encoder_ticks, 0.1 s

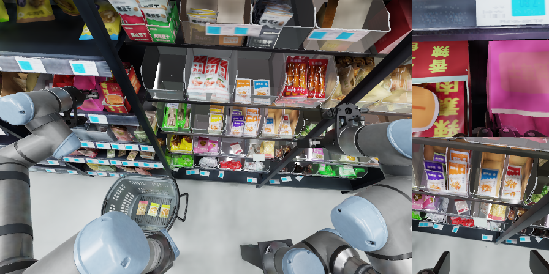R joints -72 -54 -112 -78 81 15, 378 -370 1104, 47 -2 -88, 1 -100 2, 88. L joints -55 -92 -101 -32 56 -152, 672 445 1108, 81 -10 -58, 12 99 -1, 5. Camera 114 27 1622, 51 -5 -86, -7 -100 1
1230,1433,778,1164,2966,2220,88,1428,1006,900,1688,2690,314,5

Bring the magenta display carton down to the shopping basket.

1230,1433,778,1164,2966,2220,88,1491,1101,833,1632,2643,371,0
